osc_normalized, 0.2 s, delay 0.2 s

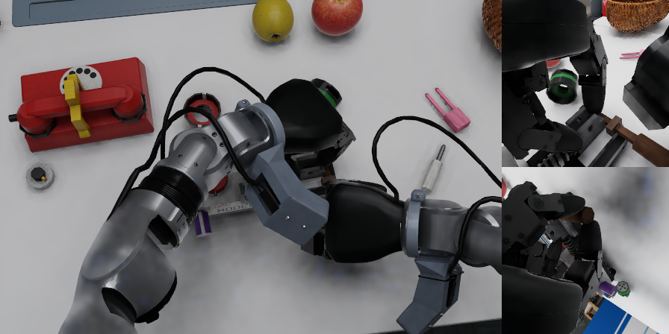R 232 -95 38, 40 4 -91, -14 99 -2, 15, tips 5 73 126, 4 95 121, -41 42 60. L 309 -64 55, -11 -6 -99, -29 96 -2, 25, tips 6 -67 119, 1 -107 125, -40 -49 61. Camera 54 30 776, 34 -3 -94, -8 -100 0

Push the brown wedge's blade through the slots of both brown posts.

[0.001, 0.000, -0.003, 0.000, 0.000, 0.000, 0.80, 0.000, 0.000, 0.000, 0.000, 0.000, 0.000, 0.000, 0.000, 0.000, 0.000, 0.000, 0.000, 0.000, 0.000, 0.000, 0.80, 0.000, 0.000, 0.000, 0.000, 0.000, 0.000, 0.000, 0.000, 0.000]
